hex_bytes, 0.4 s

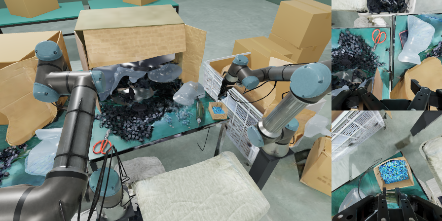R 358 854 1104, -19 97 18, -19 14 -97, 24. L -440 580 784, -18 88 44, -93 -1 -36, 87. Camera 1005, 0 66 75, 100 0 0

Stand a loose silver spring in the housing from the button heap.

8027FC80780080A307BAE80080080080080080001A
